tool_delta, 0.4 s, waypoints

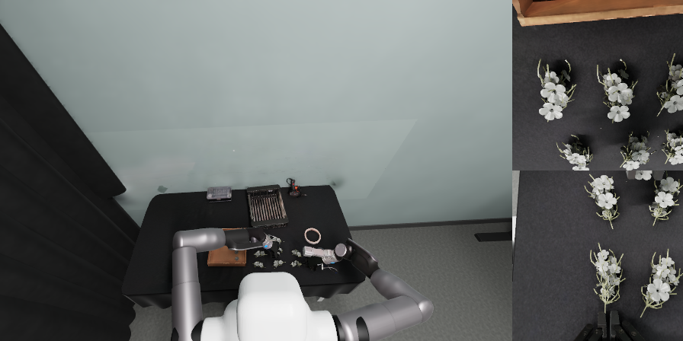R 249 1262 408, -64 77 5, 9 1 100, 4. L 109 1216 452, 40 92 -1, 5 -1 100, 18. Camera 1277, -1 76 65, 100 1 0

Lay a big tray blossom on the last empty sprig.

R500500500500500500496 L454481525502499502493
